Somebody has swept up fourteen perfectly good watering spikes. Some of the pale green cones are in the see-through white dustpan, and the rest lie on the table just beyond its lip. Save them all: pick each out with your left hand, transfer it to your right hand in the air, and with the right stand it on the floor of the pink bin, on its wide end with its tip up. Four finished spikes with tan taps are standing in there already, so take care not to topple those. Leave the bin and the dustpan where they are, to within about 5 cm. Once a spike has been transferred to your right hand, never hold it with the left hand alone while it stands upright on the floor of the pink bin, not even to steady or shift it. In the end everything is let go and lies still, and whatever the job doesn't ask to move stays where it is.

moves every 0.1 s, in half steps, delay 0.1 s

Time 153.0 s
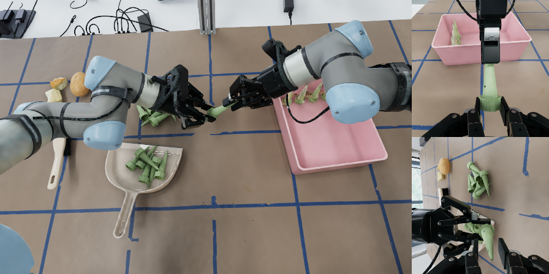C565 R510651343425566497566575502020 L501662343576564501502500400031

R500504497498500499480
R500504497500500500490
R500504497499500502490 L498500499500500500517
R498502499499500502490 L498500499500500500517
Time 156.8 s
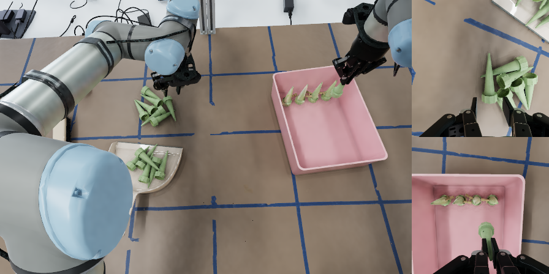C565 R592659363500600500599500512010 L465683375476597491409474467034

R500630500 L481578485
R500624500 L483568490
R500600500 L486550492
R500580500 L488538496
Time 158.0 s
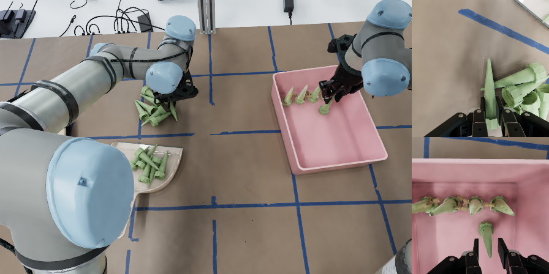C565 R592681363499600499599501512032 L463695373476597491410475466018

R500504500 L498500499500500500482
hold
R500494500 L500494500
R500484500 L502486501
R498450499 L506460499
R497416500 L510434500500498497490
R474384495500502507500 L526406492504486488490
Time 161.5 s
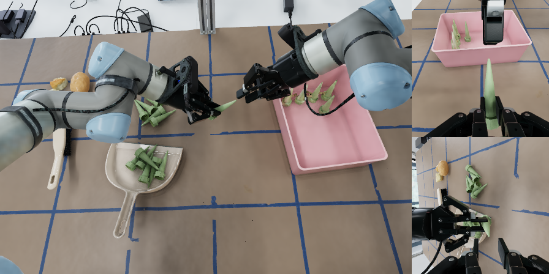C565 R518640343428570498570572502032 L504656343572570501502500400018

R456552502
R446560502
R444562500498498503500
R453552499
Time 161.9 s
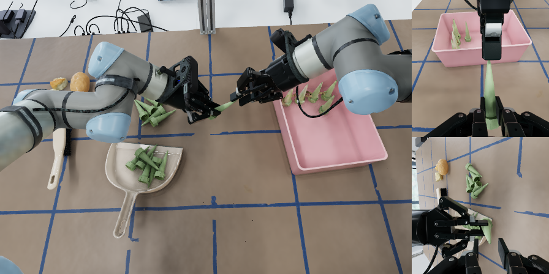C565 R513646343428569497569573501032 L504656343572570501502500400018

R463540499
R476526499499500502468
R487516500499500502468
R493508500499500502468
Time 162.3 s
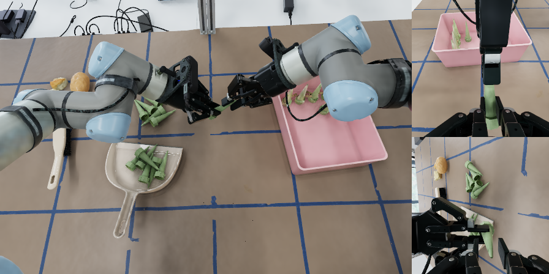C565 R509650343427568497568573502032 L504656343572570501502500400018

R498506499
R500504500500500500480
R500502500500500500490
R501502498500500500490 L501500498500500500530
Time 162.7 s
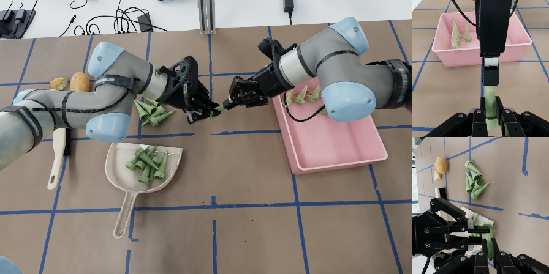C565 R509650343427568497568573501010 L504656343572570501502500400018

R501502498500500500490 L501498498500500500530
L501498498500500500530
L501498498500500500530
R512494501 L491494498500500500524
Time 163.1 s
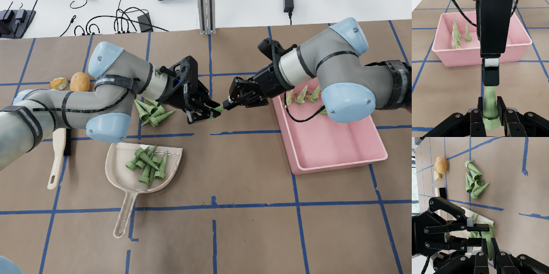C565 R509651343427568497568573501010 L504656343572570501502500400039

R522486504500500497490 L481488498500500500509
R559480512500498487490 L449488494504504508500
R594474521503498477490 L420488490507510518500
R640482534506496459490 L380506479513524535500
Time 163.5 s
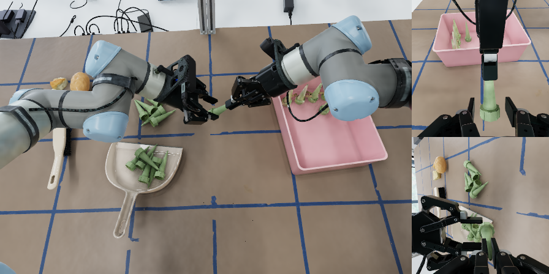C565 R511650344428569496569572501010 L502655343571570501501501400048

R676492543507496445490 L350524469519536555500
R703502554508494433490 L325546460521552571500
R719508558510494424490 L309562453523564583500
R730510561508492420490 L299572448517576590500
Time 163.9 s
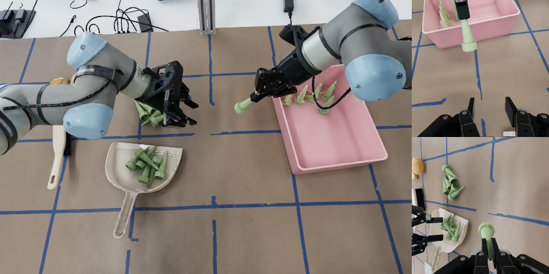C565 R533649349447585497585553505010 L483659339552585498484507402048

R736512563507492418490 L293576446511582594500
R727514562506492419490 L303572448503582588500
R718512560505492424490 L313568451497578583500
R679510548504494438490 L347554460494564568500
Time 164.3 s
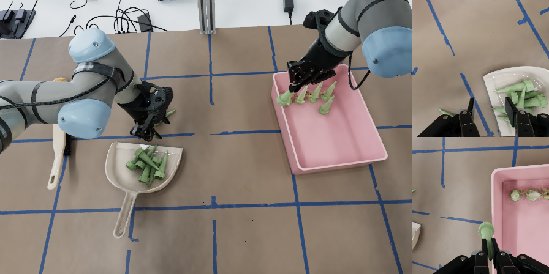C565 R557651356474597498596526509010 L462667333519598492455502411048

R643506540503496450490 L380546466492552554500
R595502527503498467490 L420530477493534535500
R558500516501498478490 L452520487494520521500
R533500510501498488490 L473512492496510512500
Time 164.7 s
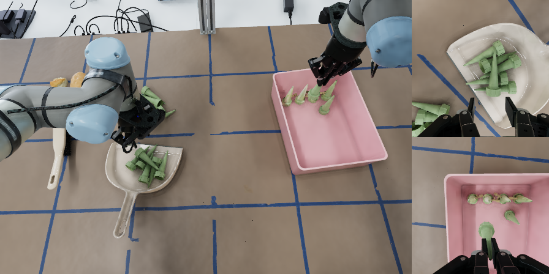C565 R576652360496600499599504511010 L446673329493599488437486424048

R518498506 L486506495498506506500
R509498504 L492504497
R505498504 L497504498
R503498502 L498502499
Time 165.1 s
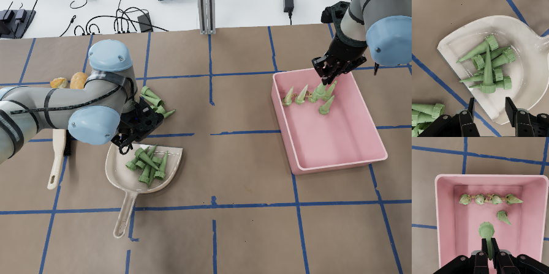C565 R578652361500600500599500512010 L444673329489599488435483426048

L498502499
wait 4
R498512499 L500510500
R497524500 L500520497
R497556500499502502490 L496544495500498500500
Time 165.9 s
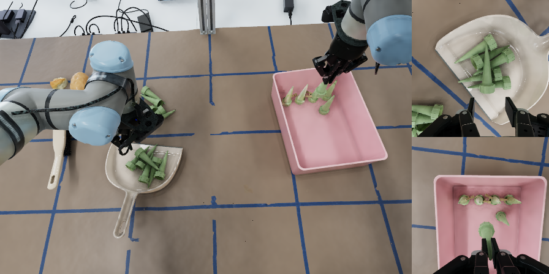C565 R579652362500600500599500512010 L443674328488599488435483426048

R498584499498502503490 L494564491
R498610499 L490576490
R498630499 L490582490
R498628499 L490574490
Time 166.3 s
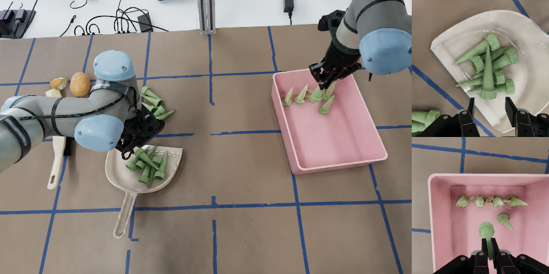C565 R579661362499600500599501511010 L443681328488599488435483426048

R500622497 L492564491
R500598497 L493548492
R500576497 L495536494
R500554497 L495522496
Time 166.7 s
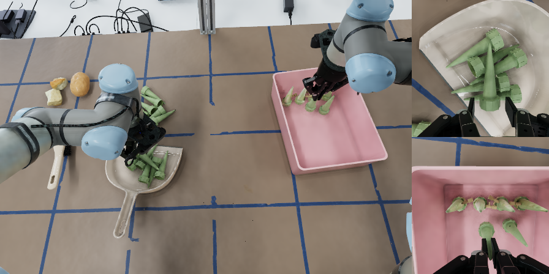C565 R579675362499600499599501511010 L442689326489599488435483426048

R500536497 L497514498
R500524497499500502522 L498506499500498500460
R500516497499500502522 L499502502500498500460
R500510497499500502522 L499500502500498500460
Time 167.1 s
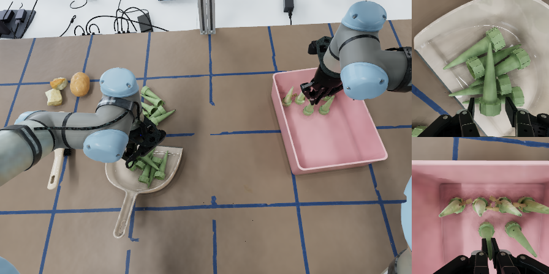C565 R579680362499600499599501511010 L442691326489599487435483426048

R498506499500500500522
R498504499500500500515 L499500502500500500463
L500500500500500500470
L500500500500500500470
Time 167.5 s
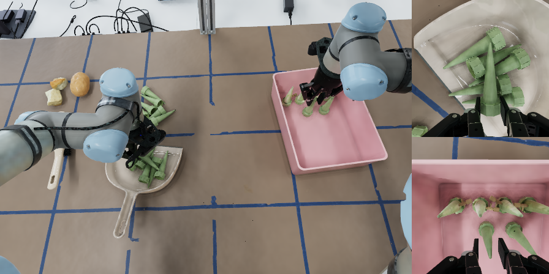C565 R579681362498600499599502511032 L442691326489599487436483425031

R500492497 L502492501500500500470
R498482499 L502486501
R498448499 L511464506501498496490
R497414500 L518444509502496494490
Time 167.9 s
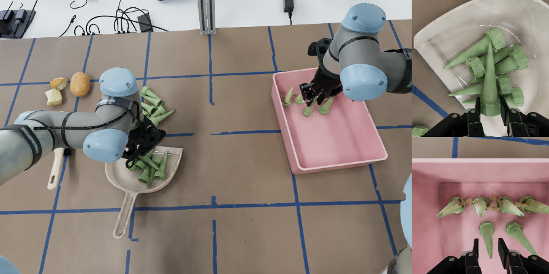C565 R578680361498600499599502511032 L442690326489599487436483425031

R475382493500500510500 L549426517505484481490
R452362487501502518500 L575412524507474470490
R406366471499504537500 L615412534508458453490
R367374460498506552500 L647414541506444439490
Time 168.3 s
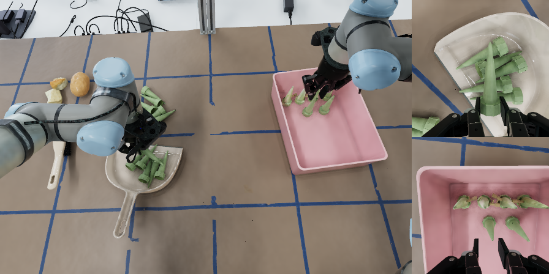C565 R575667360493600498599507511032 L448682328498599488440490420031

R330388449499508564500 L672418548502434428490
R308400442497510573500 L688420553498430420490
R293406436498510579500 L696422556491428416490
R285412432496510582500 L700420557487428412490
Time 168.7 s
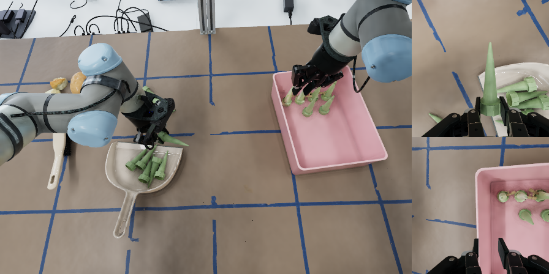C565 R557656355471596498595530508032 L466674333526596492460504408031

R292416433495508579500 L688428553481436415490
R302420437495508576500 L677430549478442420490
R339434448494506564500 L641444536478456436490
R371446458496506552500 L611456526482468448490
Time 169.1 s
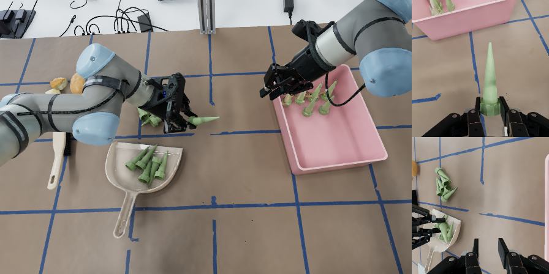C565 R532647347441581498581559503032 L489665340559581499490506401031

R415462473497504533500 L574472516487480468490
R449474484499502522500 L545484507493488480490
R473484492500500510500 L526492502496494489490
R488490496 L513496500498498496490
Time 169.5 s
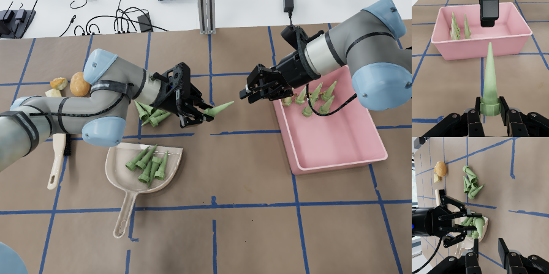C565 R520642343428569498569572501032 L500661343572569502502501400031

R494494498 L507500498
R497494498 L504500498
R498496499
hold
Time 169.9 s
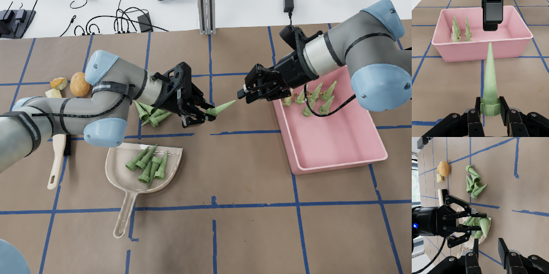C565 R519641343427568498568573501032 L500661343573569502502500400031

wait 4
R493508502
R486514502
R469532501
R453548499
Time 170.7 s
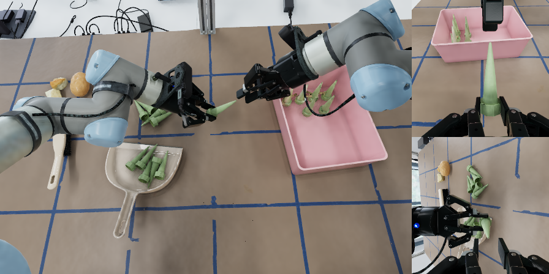C565 R518641343427569499569573502032 L501661343573569501502500400031

R446558499
R441560498
R451550498
R461540498
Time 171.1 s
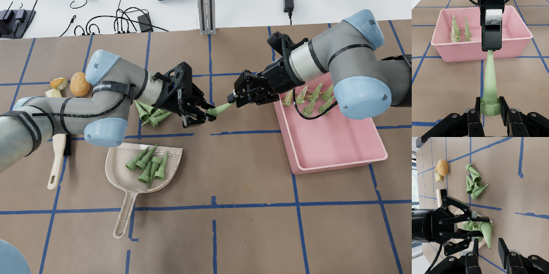C565 R511648343427569499569573502032 L501661343573569501502500400031

R476526499499502502468
R487516498499502502468
R494510498499502502468
R498506499
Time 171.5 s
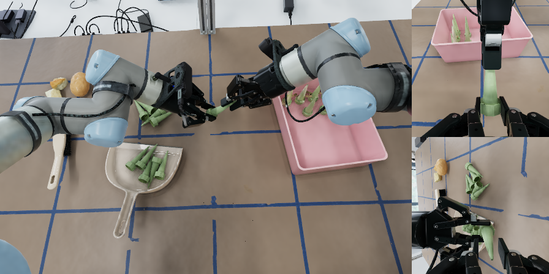C565 R509650343427568499568573501026 L501661343573569501502500400031

R500504500500500500480
R500502500500500500490
R501502498498500499490 L501500498500500500518
R501502498498500499490 L501500498500500500518
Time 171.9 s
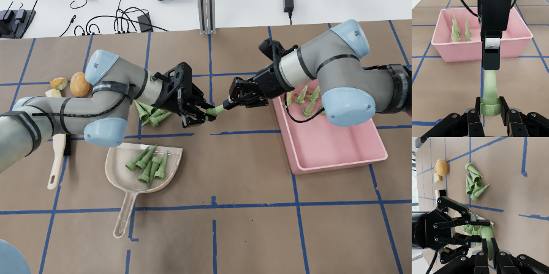C565 R509650343427568499568573501010 L500661343572569502502500400031

R513496500 L491494498500500500518
R522488501500500497490 L484490498500500500518
R559482512502498484490 L455486493495496504516
R595476524505496471490 L428488486490490510500
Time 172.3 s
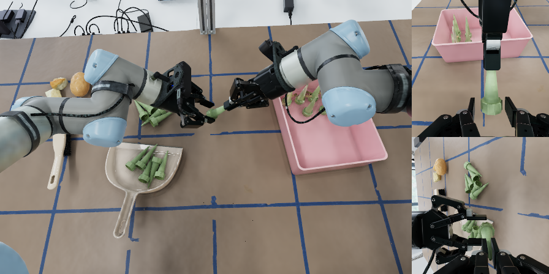C565 R510650343428569498569572500010 L499660343572569502502500400048

R641484539506494449490 L393500469479478524500
R677494551508492430490 L364514454469468537500
R704504562508492413490 L340534439461452551500
R721508570508490403490 L326548428457442560500
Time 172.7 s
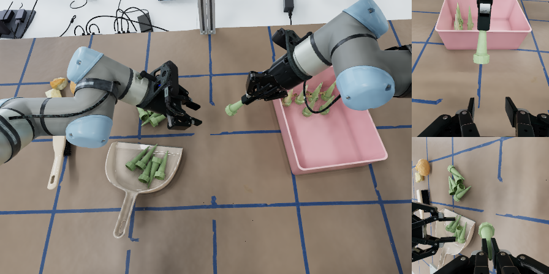C565 R527650348445583498583555504010 L486660339565576502512492401048

R722510571507490402490 L315560420456432567500
R716512569505490404490 L311564415458426571500
R679508558504490422490 L308568412463420572500
R642506548503492437490 L307568411469416574500
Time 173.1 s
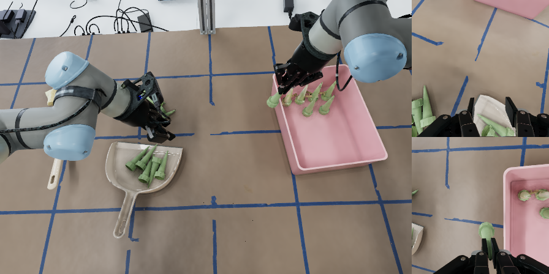C565 R553652356482598499598518509010 L464667330540592501543483411048

R594500531501494458490 L317564417477420570500
R557498521501496476490 L328558422483424565500
R532496511501498486490 L362546438490438553500
R515496506500498493490 L390536449493450542500
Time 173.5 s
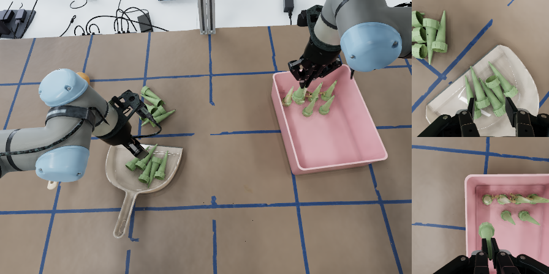C565 R564653360498600500599502511010 L443674320512599501573492432048

R508496503 L427524467497468528500
R503496502 L456514479498480516500
R502496501 L476508489498490509500
L488504493499496504500
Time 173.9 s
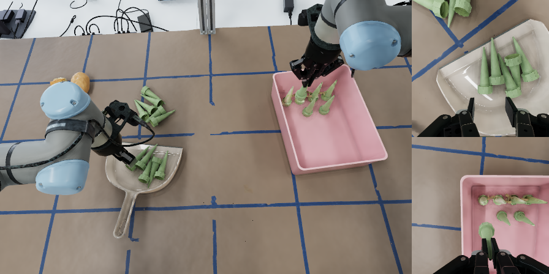C565 R565652360500600500599500511010 L435677316501600500582499443048

L492504497
L495502496
L497502498
hold
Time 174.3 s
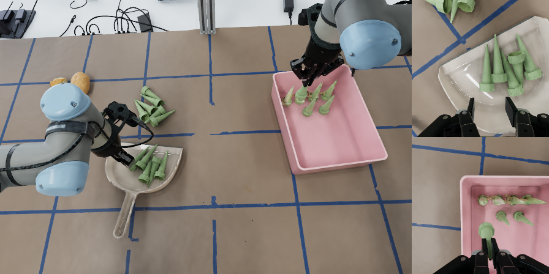C565 R565652360500600500599500512010 L434677316500600500582500443048

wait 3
R500512500 L502510501
R500524500 L502522501
R500554500500500503490 L500546500
R500584500 L500568500
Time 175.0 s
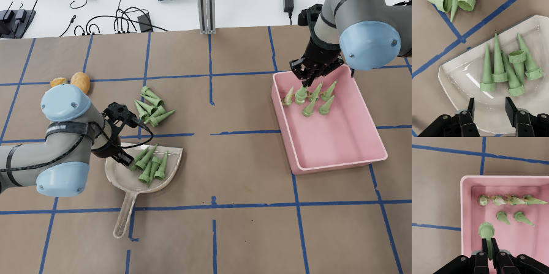C565 R564654360500600500599500512010 L434679316500600500582500443048

R500612500 L500580500
R500630500 L500586500
R501630498 L500578500
R501622498 L500568500
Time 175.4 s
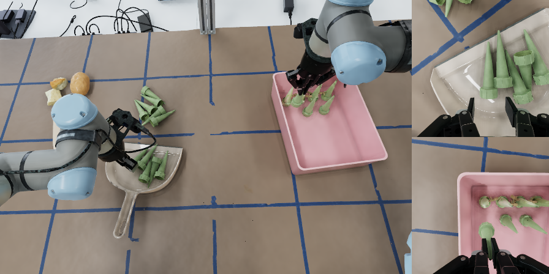C565 R564667360499600500599501512010 L434688316500600500582500443048

R501600498 L500550500
R501578498 L500538500
R503556500 L500524500
R503538500 L500516500
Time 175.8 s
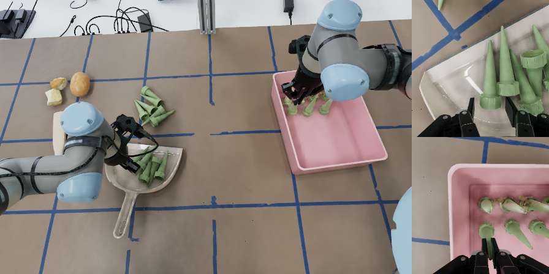C565 R564678360499600500599501512010 L434694316500600500582500443048

R503526500499500502522 L500508500500500500460
R501516498499500502522 L500504500500500500460
R501510498499500502522 L501502498500500500460
R501506498500500500522 L501500498
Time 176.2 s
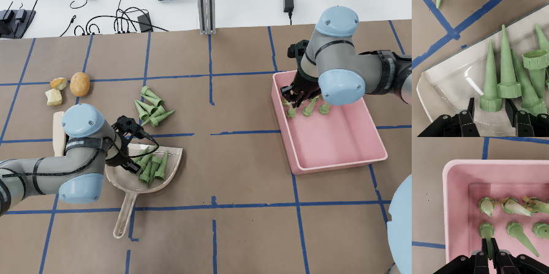C565 R564680360498600500599502512016 L434695316500600500582500443037

R503506500500500500516 L501500498500500500463
R502504501 L500500500500500500469
R502504501 L500500500500500500469
L500500500500500500469
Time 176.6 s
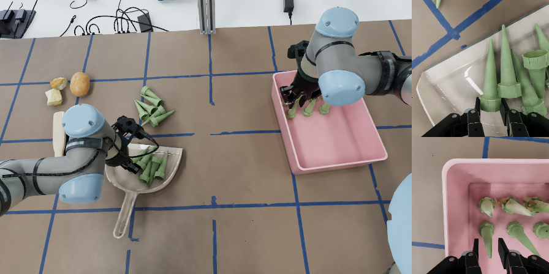C565 R564681360498600500599502512032 L434695316500600500582500443031

hold
R500492500 L500494500
R500482500 L500486500
R498448499 L504460501498502499490
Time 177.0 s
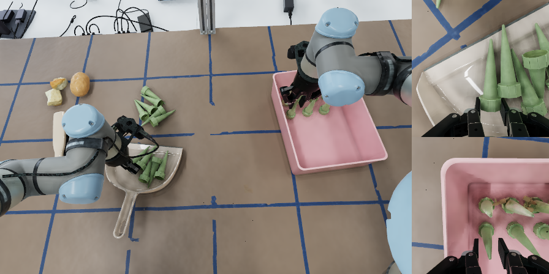C565 R564681360498600500599502512032 L434695316500600500582500443031

R497414500 L508436503
R476380492500502513500 L531412516501512488490
R452356484499504524500 L552398524502522481490
R408356465498506549500 L594400541505538466490
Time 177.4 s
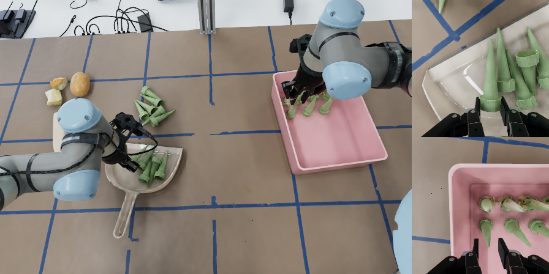C565 R563671359496600499599504511032 L435687316502600499581498441031

R371362452498510569500 L627406554508552453490
R336374438496510588500 L659418565514564442490
R315384430495512602500 L678426573520570435490
R310394426494512604500 L690432577528574431490
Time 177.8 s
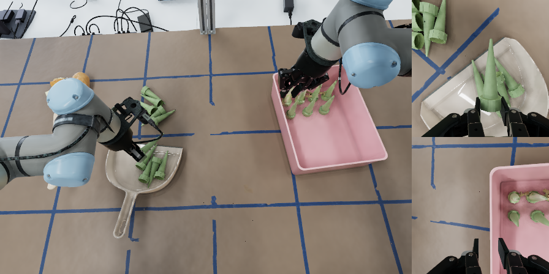C565 R547656353466594499594534507032 L451677323522598500564486425031

R313400429493510602500 L696436579532574429490
R346416441494508584500 L700438581537572428490
R377432454494506568500 L701438582543570427490
R420452470496504545500 L689440578546564432490
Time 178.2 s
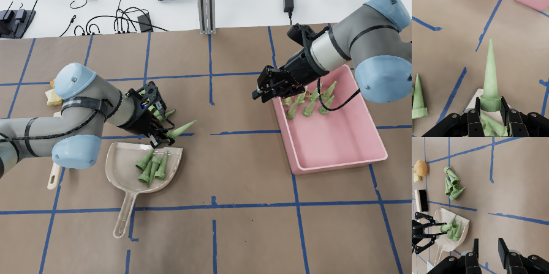C565 R526646345432574498574568503032 L475670332550586501533482407031

R452470481498504526500 L677444574547558435490
R474482488499502514500 L644454559540544447490
R488488493500502507500 L612462547533534460490
R492492497 L573474530523522473490
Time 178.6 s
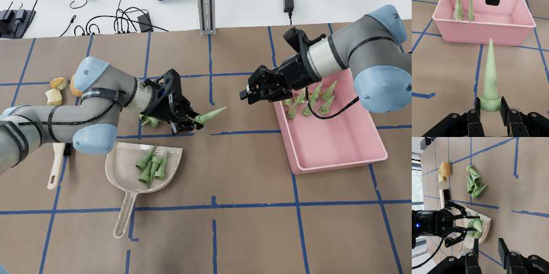C565 R520642343425566498566575501032 L495664340571571502508494400031

R496494499 L544484518515512484490
R498496499 L524490511509506492490
L512494507504504495490
L506496505
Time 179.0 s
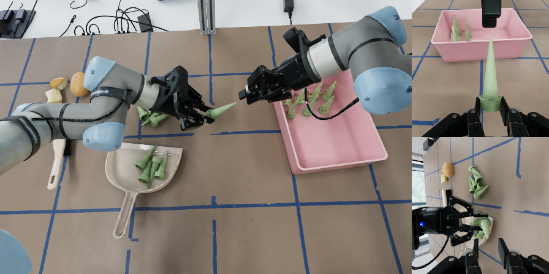C565 R520642343424565499565576501032 L500662342575566502503500400031

L505496504
L502498501
hold
hold
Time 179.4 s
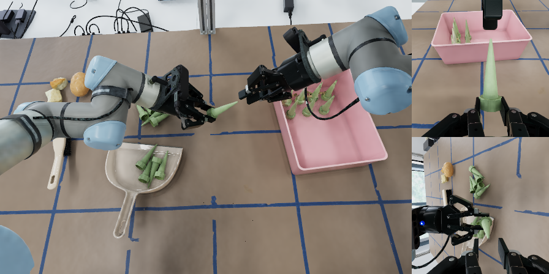C565 R520642343424565499565576501032 L500662343576565501502500400031

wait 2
R492508501
R484514501
R467530500501500498500
R451546498
R442552496
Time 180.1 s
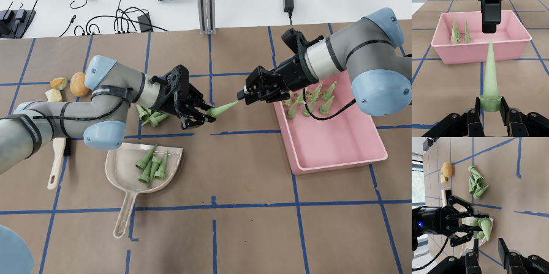C565 R517644343424565499565576501032 L500662343576565501502500400031

R440556497
R450546497
R460536497
R474522498500500500468
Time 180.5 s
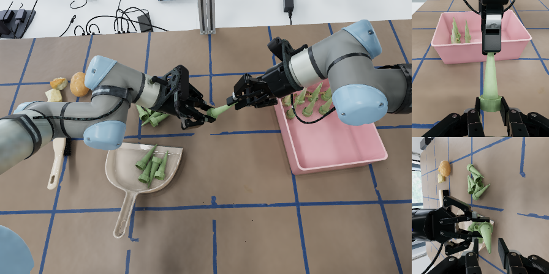C565 R511650343425566499566575501032 L500662343576565501502500400031

R484512498500500500468
R491506498500500500468
R496504499
R498502499500500500480
